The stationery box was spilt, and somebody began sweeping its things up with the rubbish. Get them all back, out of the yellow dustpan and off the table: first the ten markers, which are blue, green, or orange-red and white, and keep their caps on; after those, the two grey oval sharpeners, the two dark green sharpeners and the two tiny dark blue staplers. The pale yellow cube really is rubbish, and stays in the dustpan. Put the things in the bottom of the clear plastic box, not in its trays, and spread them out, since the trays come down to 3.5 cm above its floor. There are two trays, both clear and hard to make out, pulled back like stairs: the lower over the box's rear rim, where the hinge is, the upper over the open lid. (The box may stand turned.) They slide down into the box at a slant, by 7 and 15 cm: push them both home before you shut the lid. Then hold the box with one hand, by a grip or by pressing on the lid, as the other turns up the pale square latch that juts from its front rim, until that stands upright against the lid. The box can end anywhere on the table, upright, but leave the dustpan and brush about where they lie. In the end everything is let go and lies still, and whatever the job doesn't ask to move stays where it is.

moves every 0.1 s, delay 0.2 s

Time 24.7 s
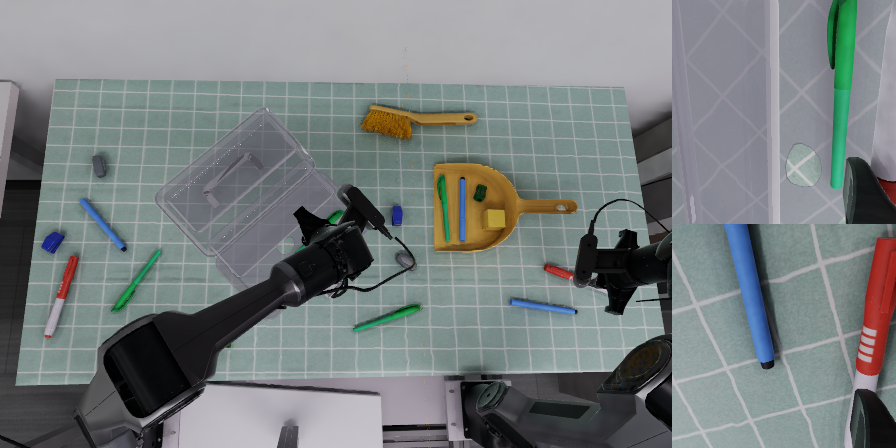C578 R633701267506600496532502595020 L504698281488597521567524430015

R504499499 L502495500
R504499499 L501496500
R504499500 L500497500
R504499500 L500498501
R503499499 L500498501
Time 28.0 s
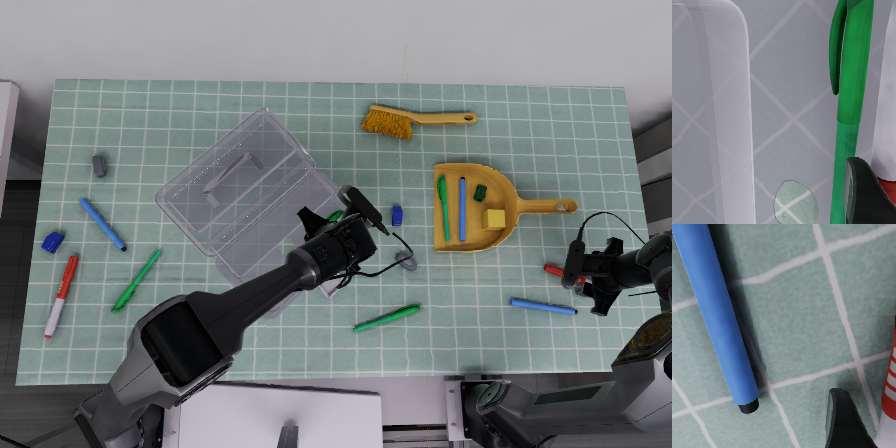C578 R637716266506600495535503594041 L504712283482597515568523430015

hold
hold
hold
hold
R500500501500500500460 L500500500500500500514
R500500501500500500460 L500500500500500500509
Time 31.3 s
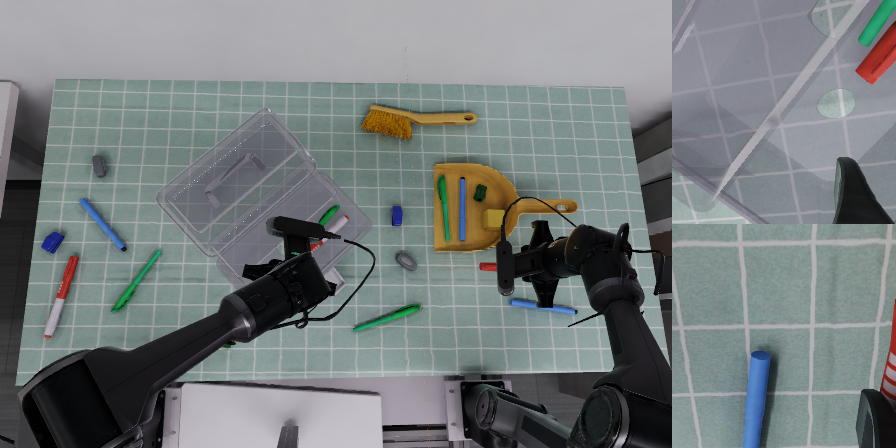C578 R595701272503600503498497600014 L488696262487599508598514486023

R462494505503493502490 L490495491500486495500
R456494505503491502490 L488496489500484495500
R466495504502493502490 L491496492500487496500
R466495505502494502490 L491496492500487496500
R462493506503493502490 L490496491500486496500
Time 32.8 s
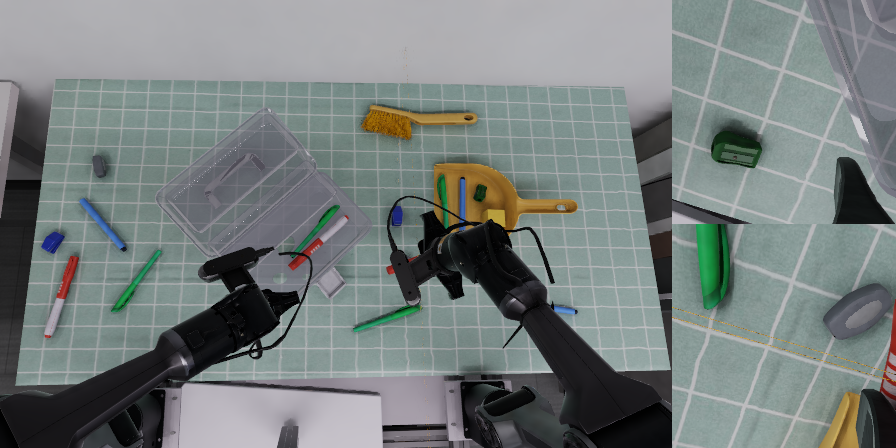C578 R549697276498599511462489592014 L476695249493600502593506537023

R466494508503493501490 L491497491499487497500
R462493509503492500490 L490497490499486497500
R457492510504490500490 L488497489499484496500
R466494507503492500490 L491497491499487497500
R467495507503493500490 L491497491499487497500
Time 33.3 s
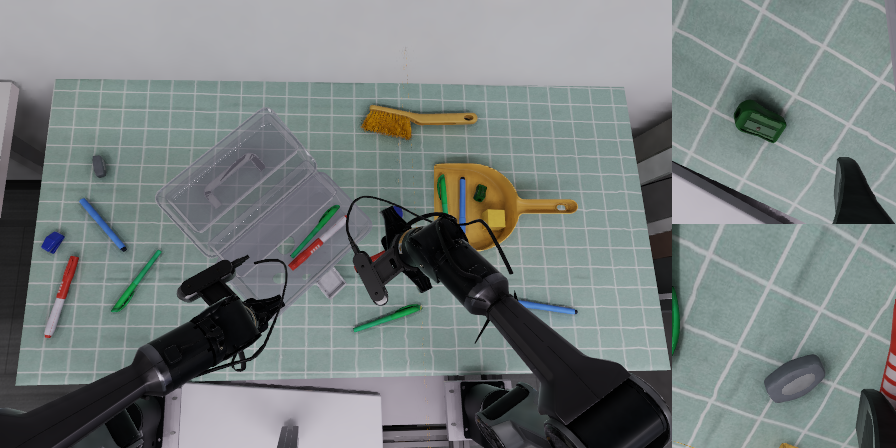C578 R535696279495599515452485586014 L472695244495600501586504551023

R463495507503492500490 L490497490499486497500
R459495508503491500490 L488497489499485497500
R467496506502493499490 L491497491499487497500
R472497505502494499490 L495497496499492498500
R476499504502495499490 L498498499500495499500
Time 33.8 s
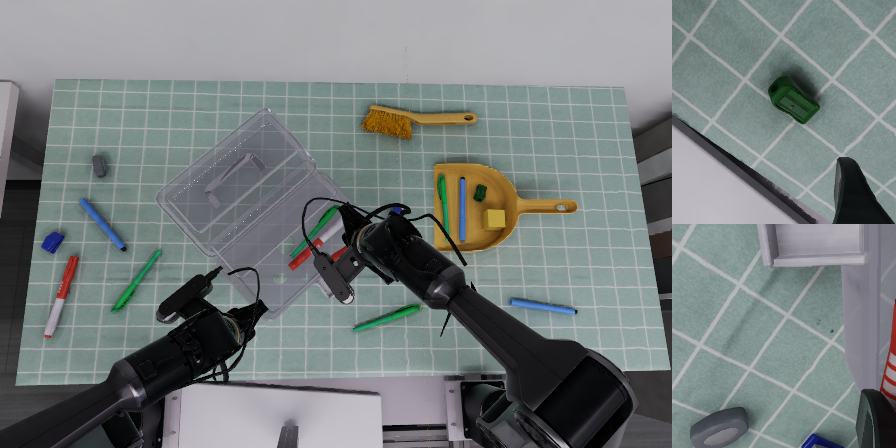C578 R518695282492598519440480578014 L468695239498600499575502567023

R478499504502495499490 L499498500
R481499503501496499490 L500498500
R484498503501497500490 L499498500
R487498503501497500490 L499497500
R489498503 L499498500
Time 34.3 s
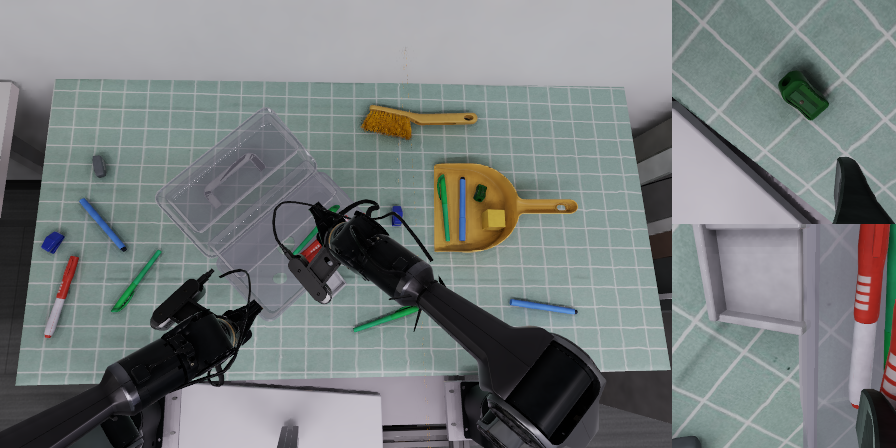C578 R509696283492598521435479573014 L467695239498600499572502569023

R490497503501498500490
R490497503
R491497503501498499490
R493497502
R496497501
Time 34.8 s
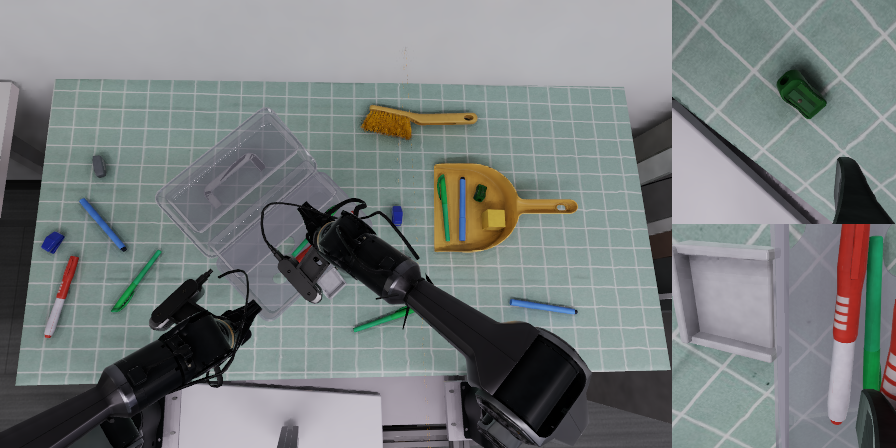C578 R505696283491597521433479571014 L467695239499600499572501570023

R498497501
R498497501
R498497502
R499498501
hold
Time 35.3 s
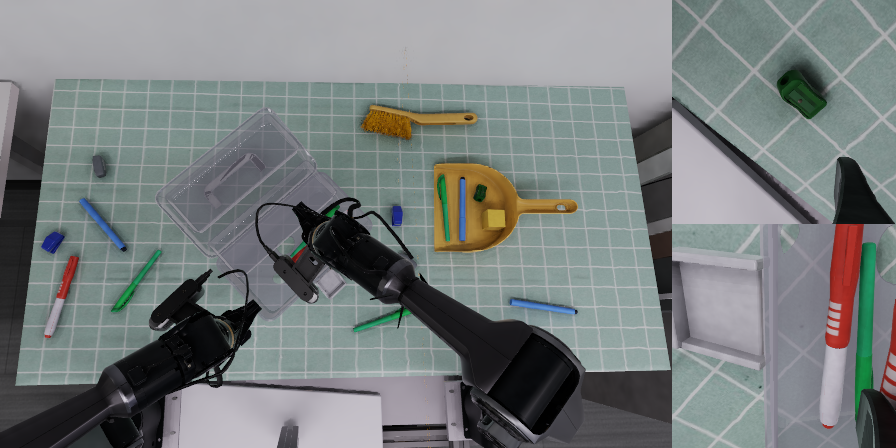C578 R504696284492597522432479570014 L467695239499600499572501570023

hold
hold
R501509502
R501519503
R501517502
R501519503
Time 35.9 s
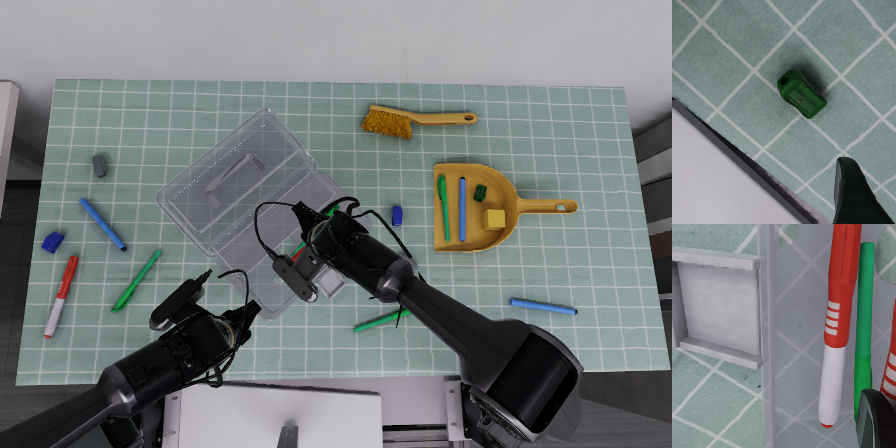C578 R504697284493597521432480570014 L467695239499600499572501570023

R501518504
R501519505
R502514505
R502512505
R502511505
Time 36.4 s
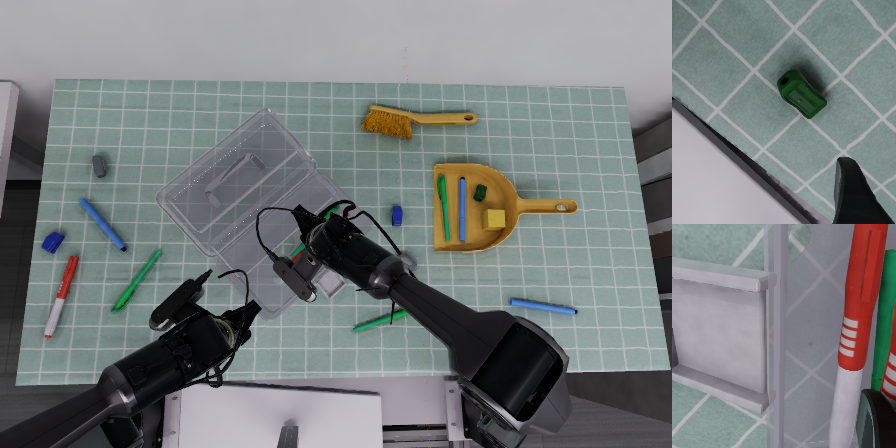C578 R504703284493598521431480570014 L467695239499600499572501570023

R502512504
R503512504
R503512504
R503512504
R503509504
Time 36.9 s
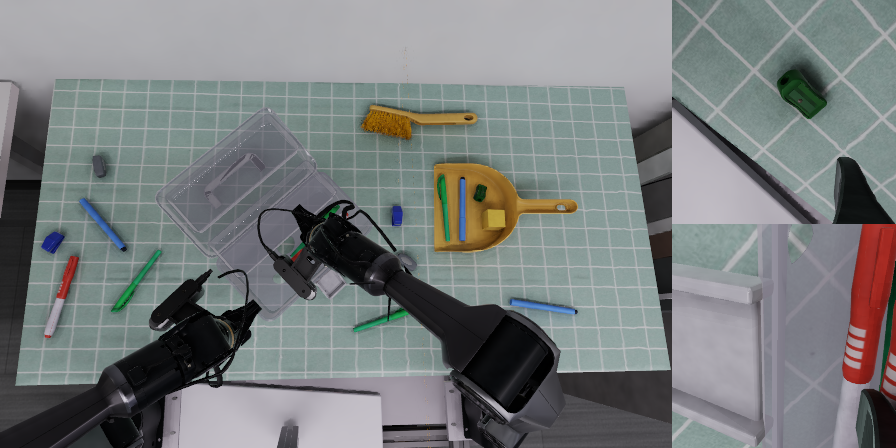C578 R504707285493598521431480570014 L467695239499600499572501570023

R503506503
R503504502
R503503502
R503503502
R502502502
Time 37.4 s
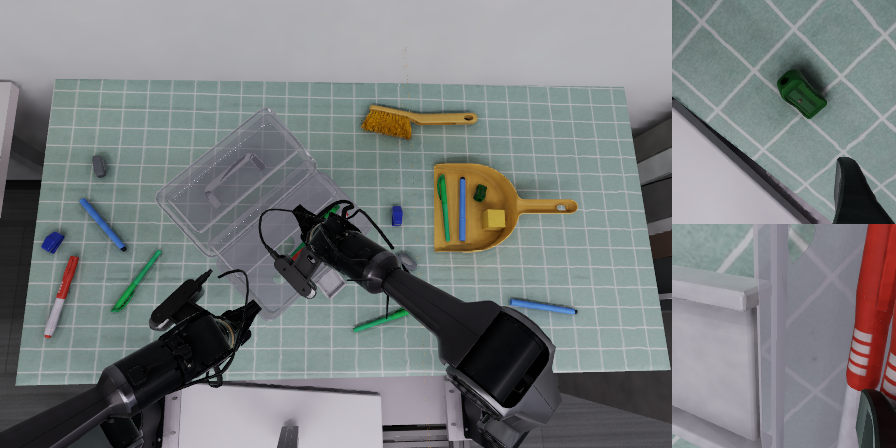C578 R504709286493598521431480570014 L467695239499600499572501570023

hold
hold
hold
hold
R500500500500500500514 L500500500500500499527
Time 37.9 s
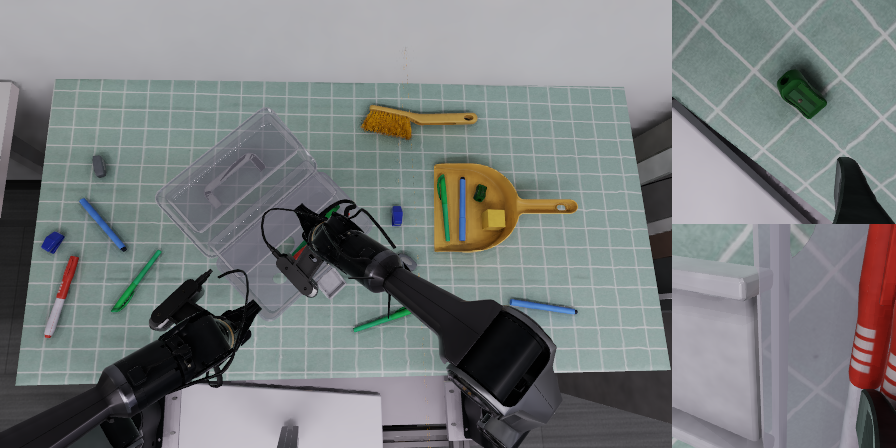C578 R505709286493597521432479570014 L467695239499600499572501570023

R500500500500500500510 L500500500500500500527
R500500500500500500506 L501500500500501500514
hold
hold
hold
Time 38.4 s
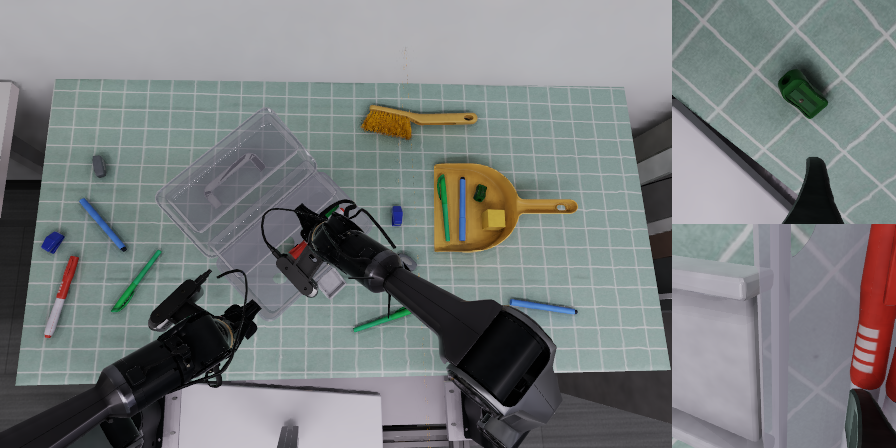C578 R505709286493597521432479570024 L467695239499600499571501570049

hold
R501488496
R501476493
R504465487499501500500
R506458482498502500500
R505462482497502500500
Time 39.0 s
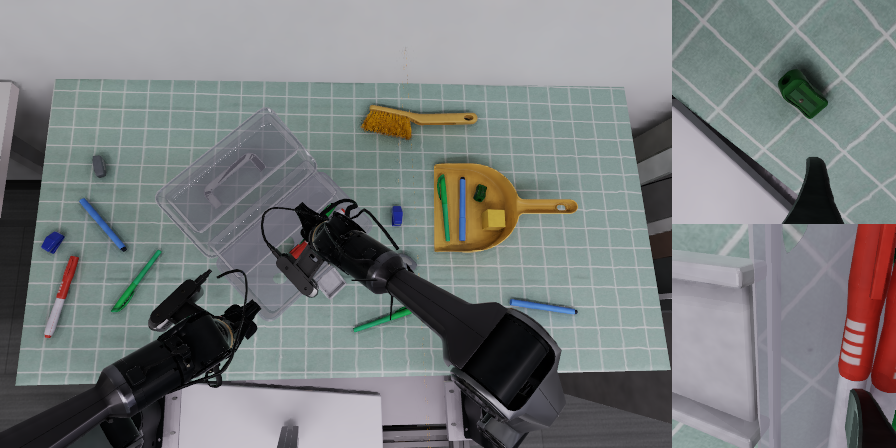C578 R505705286492597522432479570024 L467695239499600499571501570049

R511471476495505501500
R518478470494508501500
R525483464492510500500
R518490472494508499500
R519495471493508499500
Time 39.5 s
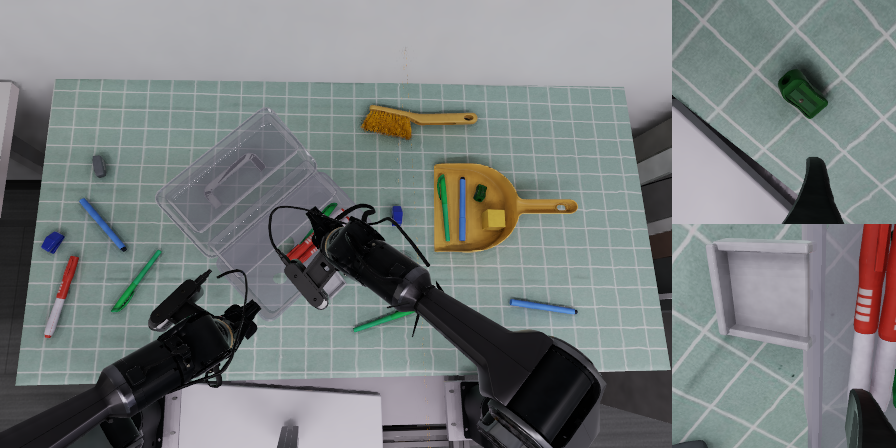C578 R512694278494598519438482576024 L467695239499600499571501570049

R522498468493509500500
R528500462491511499500
R520499471493509499500
R520502471493509499500
R523504469493510499500
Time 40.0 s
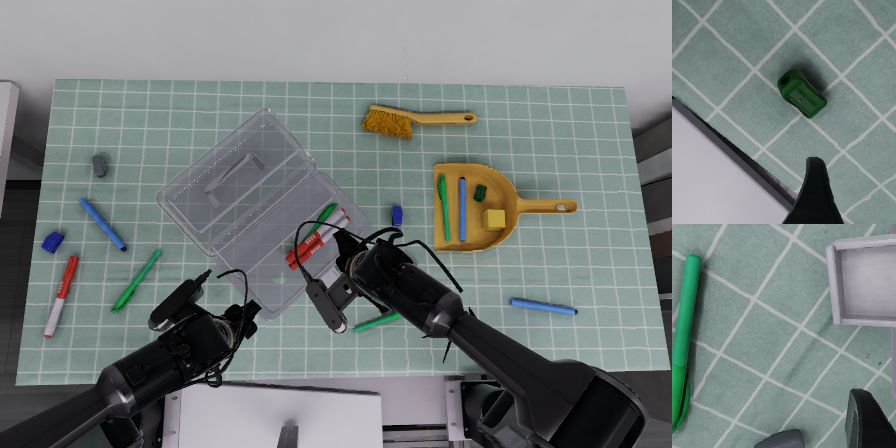C578 R521693267497599511447489584024 L467694239499600499571501570049

R528507464492511499500
R520504473494509499500 L499500500
R519508475494509499500 L510501509
R521512473494510499500 L521501519500500498500
R525517469494511499500 L529500527
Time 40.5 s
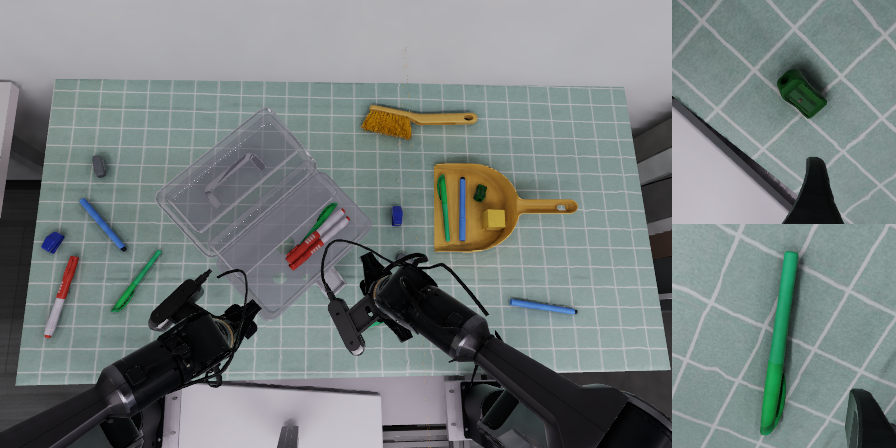C578 R531696257501600504457496590024 L468694240499600499572501570049

R517512477495508500500 L522500521
R506505489498505501500 L523500521501499498500
R499499496499503502500 L525501523501499498500
R497498498 L530501528501499497500
R498498498 L521500520
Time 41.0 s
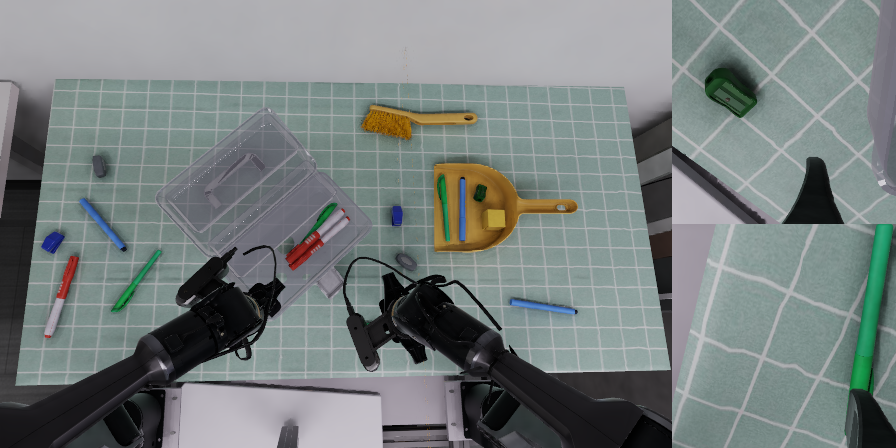C578 R538701249504600498464503593024 L477695248500600500572500570049

R498498498 L522500521
R498498498 L525500523500500498500
R499498499 L530500528500500497500
L520500519
L519501519
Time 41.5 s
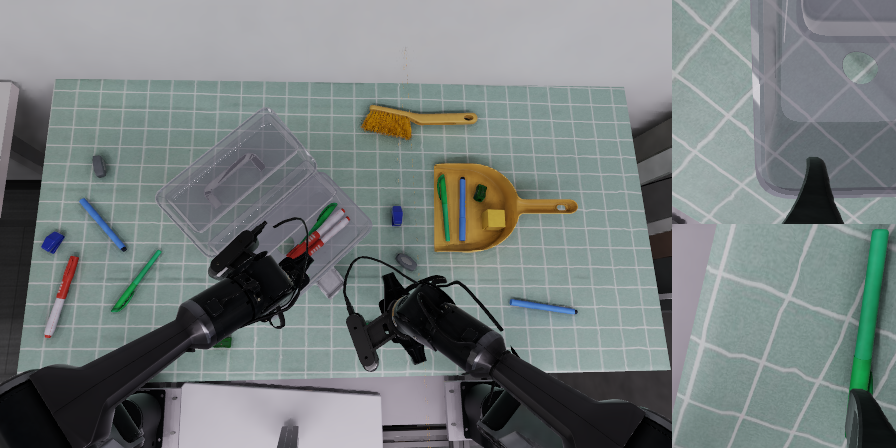C578 R538701248502600498466503594024 L491695261505600502572495569049

L522501521500499499500
L525501524
L517500518
L514501514499500500500
L512501512
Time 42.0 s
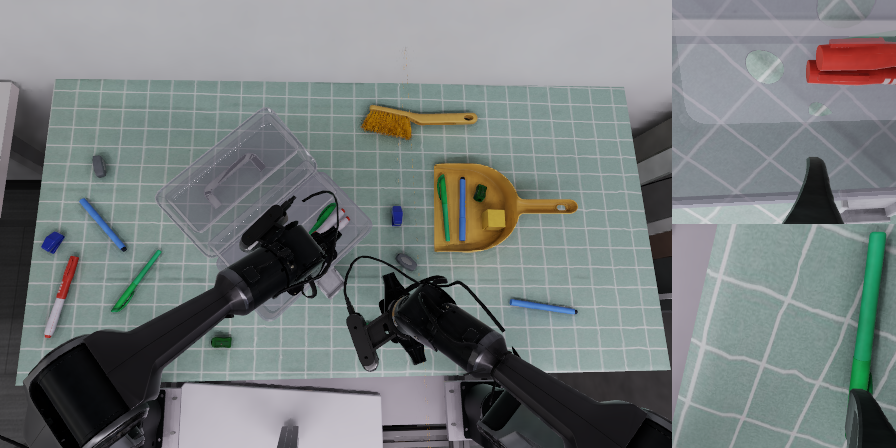C578 R538700248502600498466503594024 L501696270508600503572492569049

L511501512499499500500
L509501510
L506501508499499500500
L505500506
L503500505
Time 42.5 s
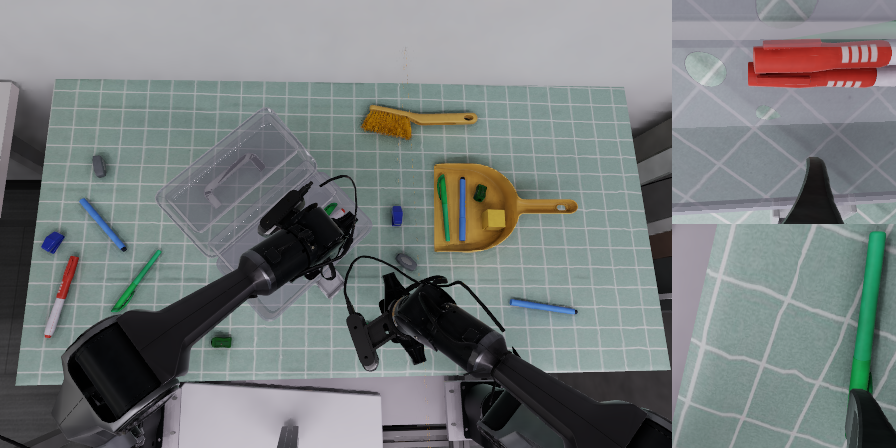C578 R538700248502600498466503594024 L506697275508600504572491569049

L503500505
L503500505499500500500
L503500505
L501499502
hold
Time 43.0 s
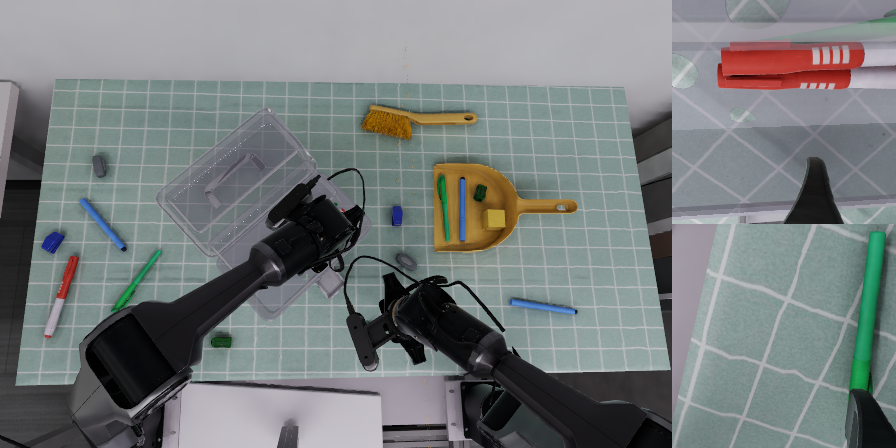C578 R538700248502600498466503594024 L510698278509600504572491569049

L497499499
L497499499
L497499499
L497499499
hold
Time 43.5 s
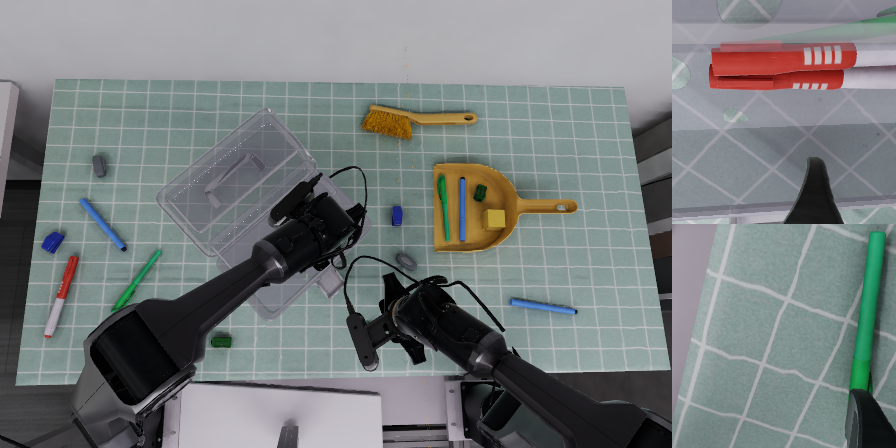C578 R538700248502600498466503594024 L510698278509600503572491569049

hold
hold
hold
R499508500501499500514 L503512500498500501500
R498516500501499500514 L505524499496500502500
R498522500500499500507 L505530499495500503500
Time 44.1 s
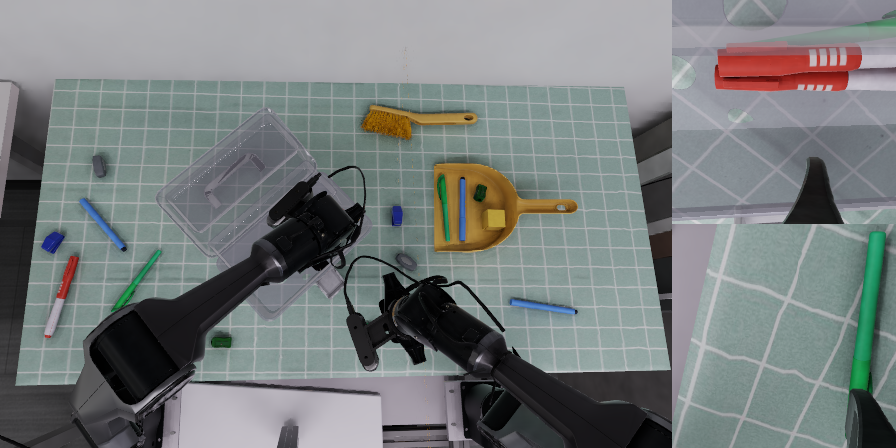C578 R538700248502600498466503594027 L509698278509600503571492569049

R498526499 L503531499495500503500
R499527499500498499500 L503525500496500501500
R499527499 L503520501497500501500
R499527499 L503518503499500501500
R499527498 L502518504501500502500
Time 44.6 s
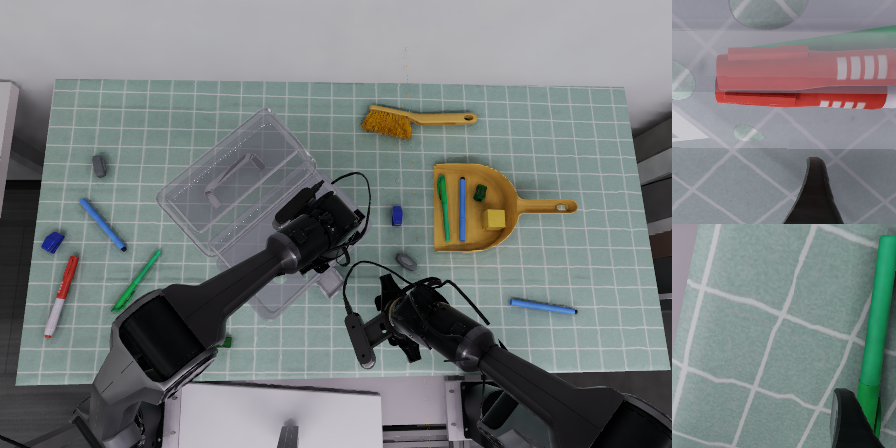C578 R537709249501600498466502594037 L509709277503600494572502570049

R499520498 L498516507506500505500
R500512498 L495514511510500508500
R500506499 L493510514513500510500
R501504498 L490507515514500512500
R501504498 L493504511511500508500
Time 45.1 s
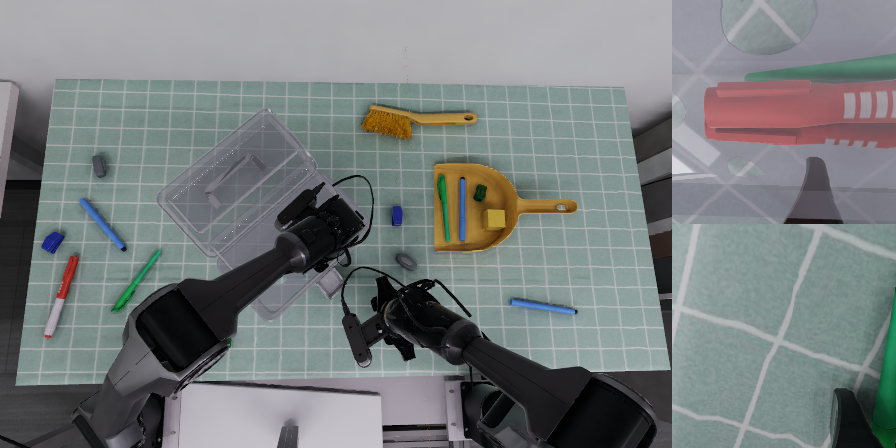C578 R537715249501600499466501594037 L508715279495600499572504570049

R501504498 L493502511511500508500
R501503498 L494502510510500508500
R501502499 L493503510510500508500
L495503506507500506500
L494502506507500506500
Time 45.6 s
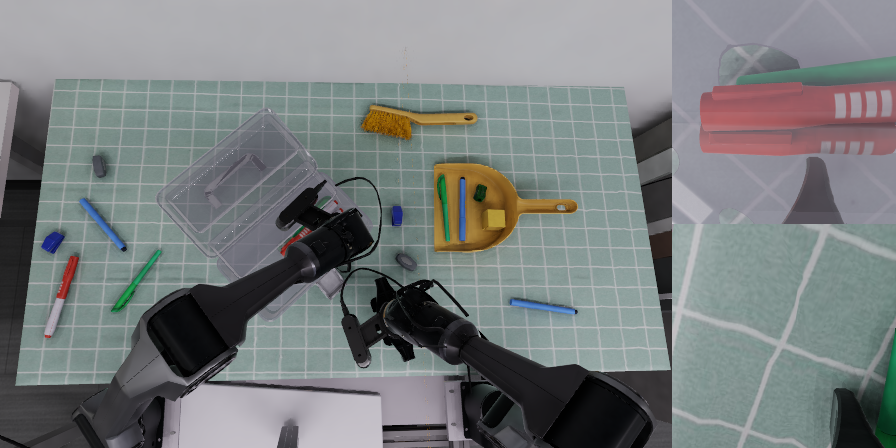C578 R537716248502600498465502594037 L505715284485598513571502570049

L493502506507500507500
L492502506508501509500
L491502506508501509500
L494502504506500507500
L496501502504500504500
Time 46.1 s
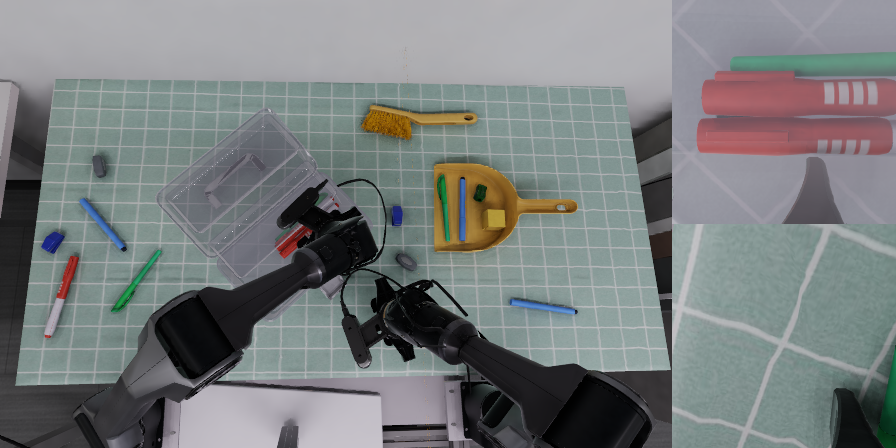C578 R537716248502600498465502594037 L503715286478595521572501570049

L497502500502500503500
L498501500
L498502500
L499502500
L499501500
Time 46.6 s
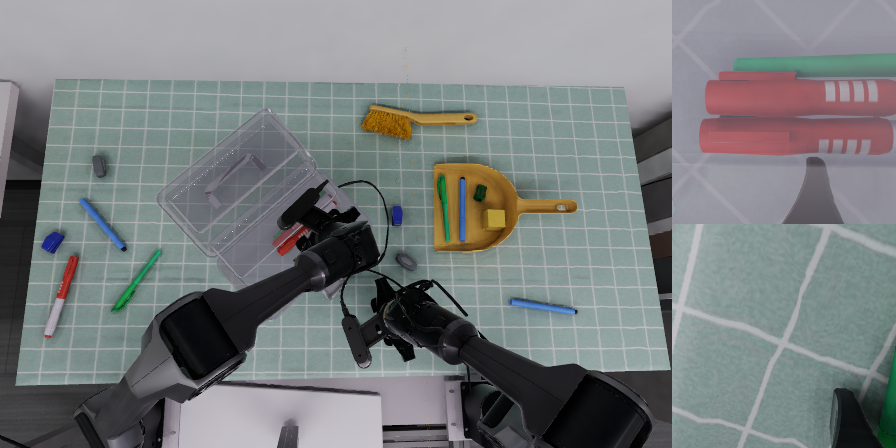C578 R537716248502600498465502594037 L502715287475594524571501570049

hold
hold
hold
hold
R500500500500500500463
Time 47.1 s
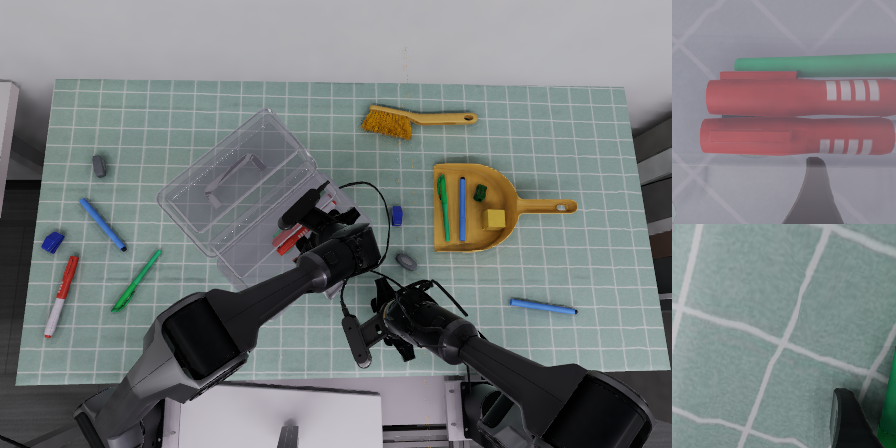C578 R537716248502600498465502594037 L502716287474593525572502570049

R500500500500500500463
R500500500500500500478
R500500500500500500492
R500500500500500500492
R500500500500500500492
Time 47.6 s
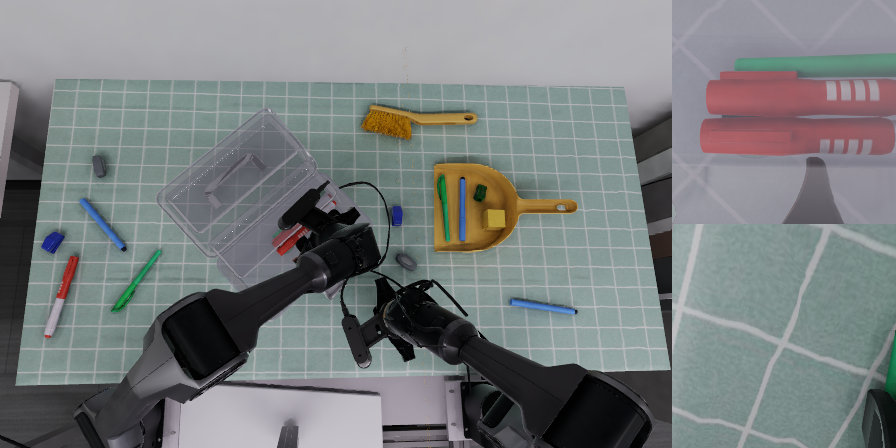C578 R537716248502600498465502594009 L502716287473593525572502570049

L506495493495500494500
L512490487489500489500
R500493500 L516477483487501483500
R500485500 L518464483487501479500
R500486501 L515469490492501483500
R498482502 L509466494495502486500
R496479504501499501492 L503463494497502487500
